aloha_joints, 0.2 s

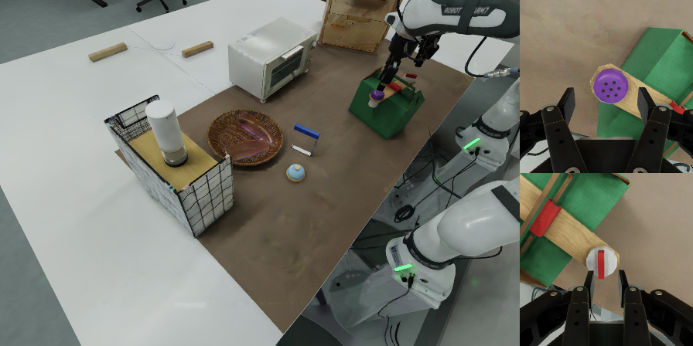R joints 5 -17 24 -123 9 105 -2, 383 -115 232, -3 1 -100, 47 -88 -2, 28. L joints -18 -11 -17 -119 -4 110 -51, 421 94 216, 2 0 -100, 33 -94 1, 66. Camera 241 956 716, 35 -45 -82, -73 -68 6
[-0.312, -0.190, -0.299, -2.081, -0.073, 1.927, -0.889, 0.75, 0.079, -0.295, 0.420, -2.146, 0.162, 1.836, -0.037, 0.32]

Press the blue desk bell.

[-0.282, -0.247, -0.251, -2.095, -0.085, 1.868, -0.834, 0.75, 0.075, -0.384, 0.310, -2.168, 0.225, 1.775, -0.176, 0.32]
